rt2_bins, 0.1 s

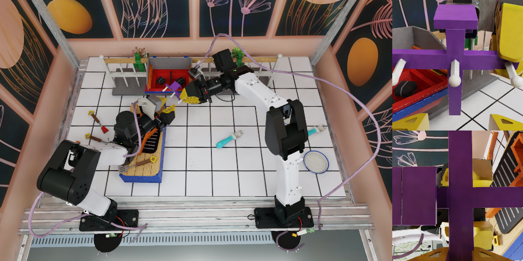R 367 36 219, -27 94 -22, 18 -17 -97, 14. L 361 94 189, 72 -70 -1, -69 -72 2, 34. Camera -164 1 945, 48 0 -88, -1 -100 0

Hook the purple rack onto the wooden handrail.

0 128 128 128 128 128 128 255 131 124 128 128 128 128 158
